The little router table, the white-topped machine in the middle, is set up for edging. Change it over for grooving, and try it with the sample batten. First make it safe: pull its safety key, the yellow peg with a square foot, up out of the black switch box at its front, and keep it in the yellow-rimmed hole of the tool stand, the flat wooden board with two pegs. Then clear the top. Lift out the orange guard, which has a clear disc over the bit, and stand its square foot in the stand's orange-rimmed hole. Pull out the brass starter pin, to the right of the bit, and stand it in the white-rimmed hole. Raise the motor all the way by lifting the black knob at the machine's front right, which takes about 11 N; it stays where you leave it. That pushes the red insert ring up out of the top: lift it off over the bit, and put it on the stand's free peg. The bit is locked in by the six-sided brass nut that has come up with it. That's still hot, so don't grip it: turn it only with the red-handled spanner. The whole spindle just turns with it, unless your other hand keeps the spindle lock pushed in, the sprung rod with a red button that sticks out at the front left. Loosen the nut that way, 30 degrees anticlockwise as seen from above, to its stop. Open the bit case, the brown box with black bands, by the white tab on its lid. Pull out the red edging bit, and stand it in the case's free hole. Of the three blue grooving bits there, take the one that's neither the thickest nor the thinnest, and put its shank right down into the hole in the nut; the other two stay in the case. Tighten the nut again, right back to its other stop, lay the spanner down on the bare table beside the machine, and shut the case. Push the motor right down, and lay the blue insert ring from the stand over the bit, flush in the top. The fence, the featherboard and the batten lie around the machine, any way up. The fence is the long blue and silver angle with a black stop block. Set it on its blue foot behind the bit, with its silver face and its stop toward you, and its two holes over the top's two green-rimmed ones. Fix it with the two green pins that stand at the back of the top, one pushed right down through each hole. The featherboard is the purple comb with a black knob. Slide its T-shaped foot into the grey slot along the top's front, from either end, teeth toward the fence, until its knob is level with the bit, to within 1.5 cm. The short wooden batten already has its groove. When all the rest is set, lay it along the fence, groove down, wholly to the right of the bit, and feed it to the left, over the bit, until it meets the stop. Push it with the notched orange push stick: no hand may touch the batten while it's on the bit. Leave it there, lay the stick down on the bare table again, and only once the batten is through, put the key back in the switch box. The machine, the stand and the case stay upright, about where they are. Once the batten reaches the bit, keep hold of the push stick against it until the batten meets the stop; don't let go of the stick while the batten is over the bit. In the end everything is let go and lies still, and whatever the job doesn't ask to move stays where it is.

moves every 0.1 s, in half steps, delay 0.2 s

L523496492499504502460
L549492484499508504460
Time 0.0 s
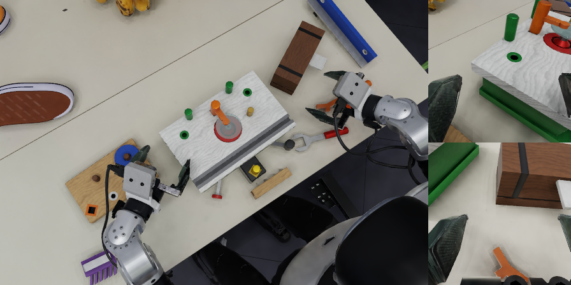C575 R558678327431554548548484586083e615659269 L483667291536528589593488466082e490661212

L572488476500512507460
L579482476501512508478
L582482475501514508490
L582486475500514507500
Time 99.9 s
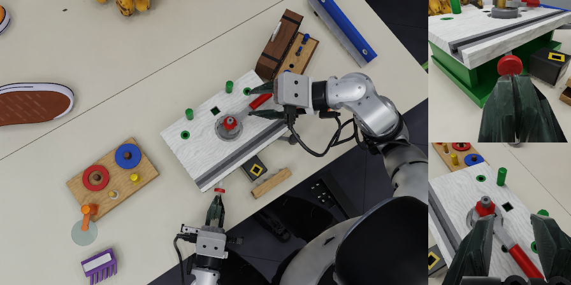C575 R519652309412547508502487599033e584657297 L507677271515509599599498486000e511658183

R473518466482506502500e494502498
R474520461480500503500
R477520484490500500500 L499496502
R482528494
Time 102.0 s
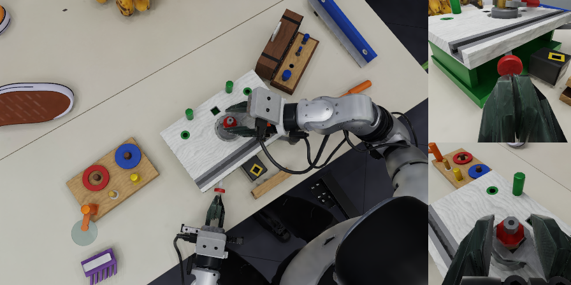C575 R508660304411544510510499599033e585658296 L507677271515509599599498486000e511658183

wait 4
R500500500500500500467
R500500500500500500467
R500500500499500502480
R502502501500500500489
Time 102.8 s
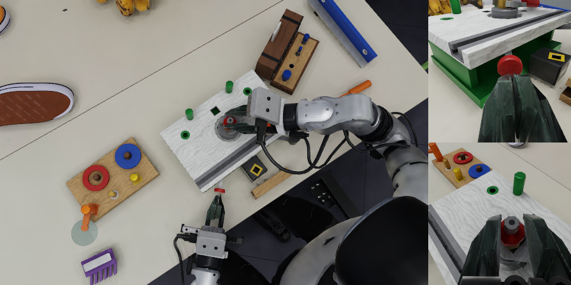C575 R508660304411544509510499599016e585658296 L507678271515509599599498486000e511658183

R502502501500500500489 L500496500
R502502501501500498489
hold
hold
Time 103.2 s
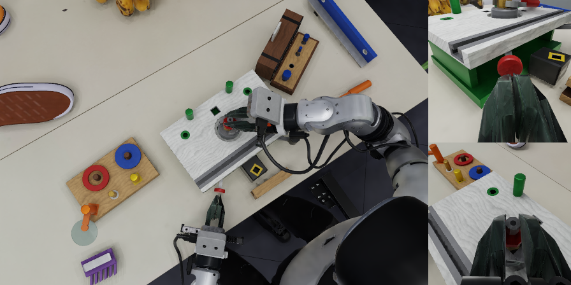C575 R508660304410544509510500599012e585658296 L507678271515509599599498486000e511658183

R500494500
R497486500
R498476503 L499496502
R498468503 L499496502
R498464503
R499464502e497476518
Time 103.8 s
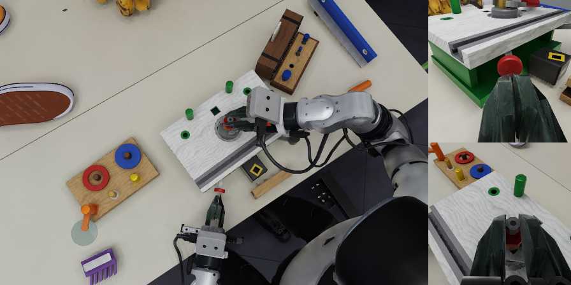C575 R508658304411545509509499600012e583656297 L507678271515509599599498486000e511658183

R499456502e498466523
R497444500
R516458522496502505490
R540478544496504502490
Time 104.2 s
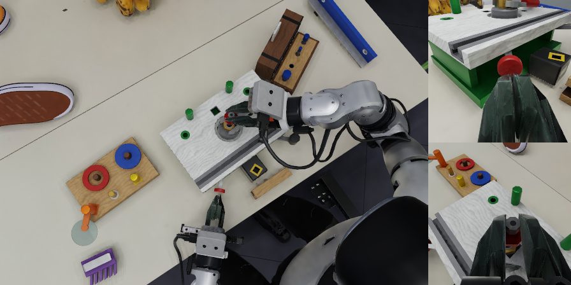C575 R508651304411545510510498600012e583652300 L507678271515509599599498486000e511658183

R549486562499508504490e574470504
R545482567501508506490e574468500
R543482563501504508490
R543486563501504508490
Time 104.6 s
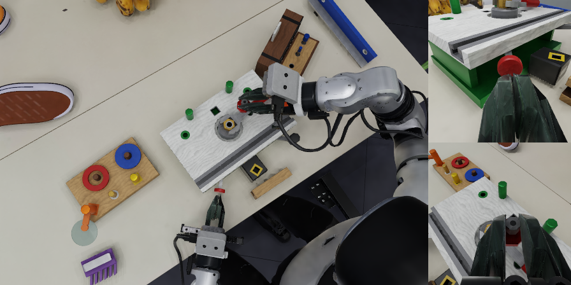C575 R516650311412547510511500599012e589648301 L507678271515509599599498486000e511658183

R549484572504506508490
R549482575504508508490
R550486574504506508490
R552488572504506508490
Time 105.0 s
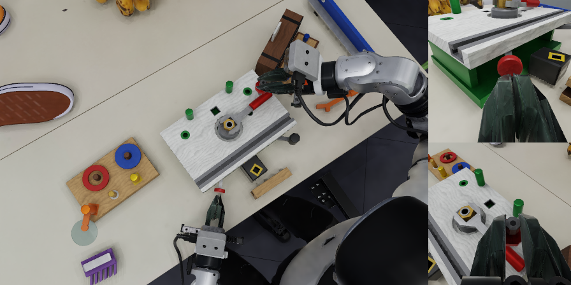C575 R524651321413547510513502599012e599644300 L507678271515509599599498486000e511658183

R552488575507508507490
R553488573507508507490
R552498572506506505490
R554508571506506505490
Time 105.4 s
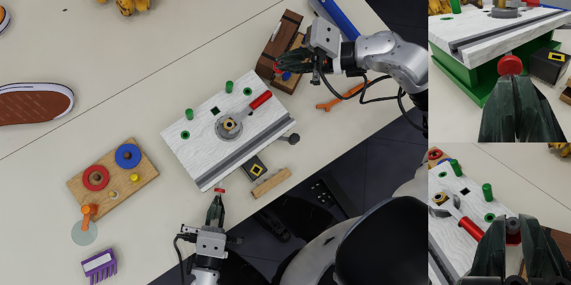C575 R534652332412546512516503599012e605641298 L507678271515509599599498486000e511658183

R552516568506508502490
R541534552506508502490
R527546537506506502490
R517546525505504504490
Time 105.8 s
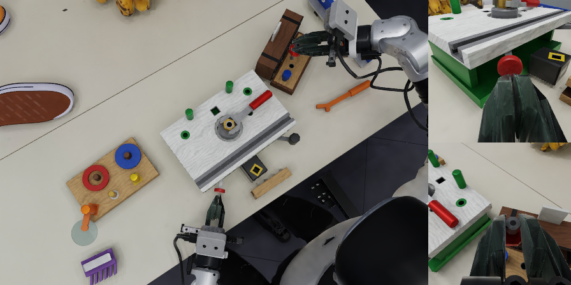C575 R542656342412545516519503598012e606641297 L507678271515509599599498486000e511658183

R512536521506504502490
R508516516506504502490
R505512511506504502490
R503512507505502504490
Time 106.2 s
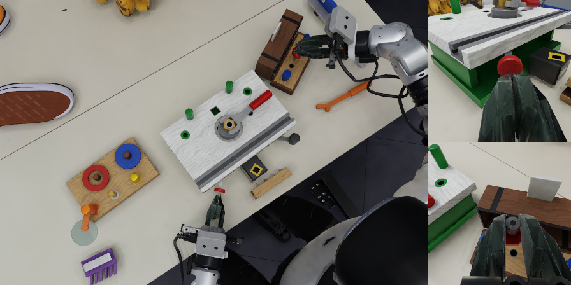C575 R545666346413545518521503598012e605645296 L507678271515509599599498486000e511658183

R500514507505502504490
R501510508506502502490
R501506508506504502490
R501506508
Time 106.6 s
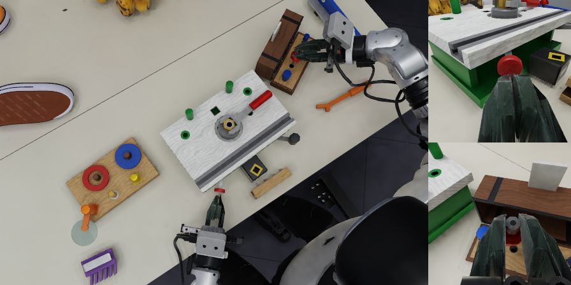C575 R545669345412545518521503598012e605646295 L507678271515509599599498486000e511658183

R500506507
R500506507
R501500508
R501494508
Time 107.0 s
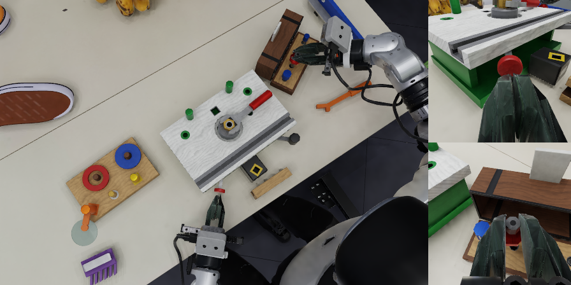C575 R545672345413545518522502598012e604648295 L507678271515509599599498486000e511658183

R501492508
R500490507
R500490507
R500488507
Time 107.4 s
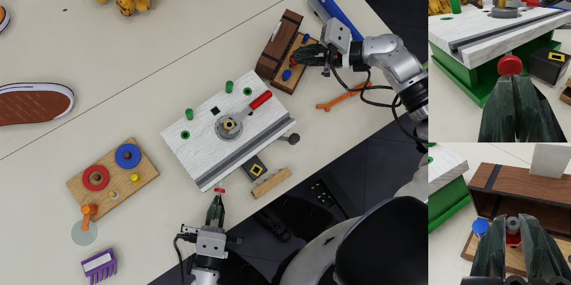C575 R546673345413545519522502597012e604648295 L507678271515509599599498486000e511658183

R498490506
R499490504
R499492504
R500494503
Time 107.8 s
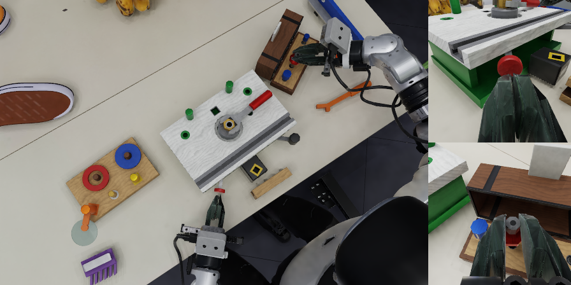C575 R546673346413545520522501597012e604648295 L507678271515509599599498486000e511658183

hold
hold
hold
R501502498
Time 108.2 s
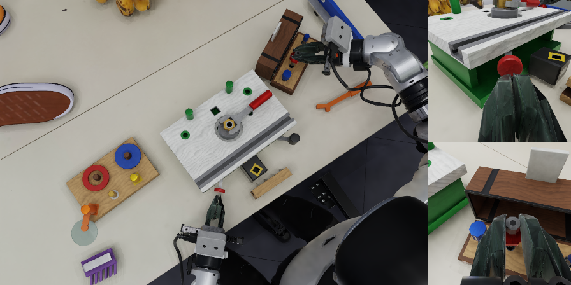C575 R546672346412544520523501597012e604648295 L507678271515509599599498486000e511658183

R500506497501498498490
R500510497
R500516497
R500522497
R501524496
R500520497
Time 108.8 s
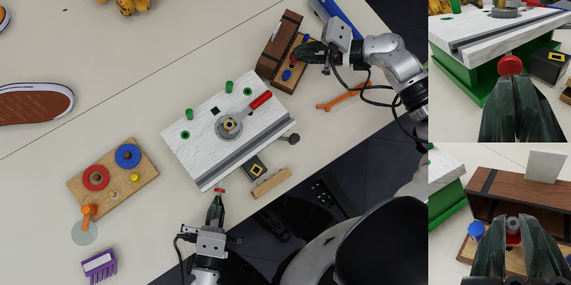C575 R546672347412543521523499597012e604648295 L507678271515509599599498486000e511658183

R501518498
R500518500
R498516499
R497514498
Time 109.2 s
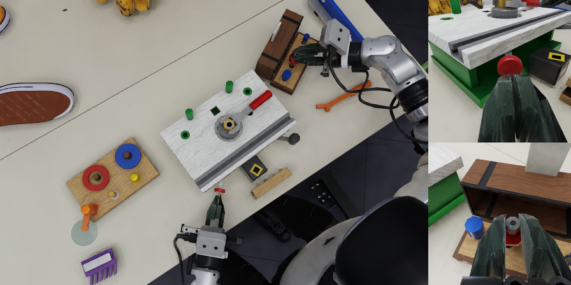C575 R546674347412543521523499597012e604649295 L507678271515509599599498486000e511658183

R497514498
R497514498
R500514497
R500514497
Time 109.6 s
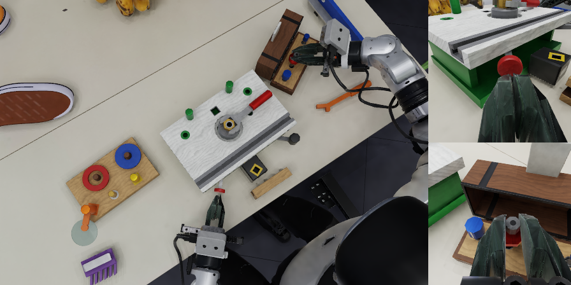C575 R546674347412543520521499598012e603649295 L507678271515509599599498486000e511658183

R500512497
R500512497
R502512497
R502512497
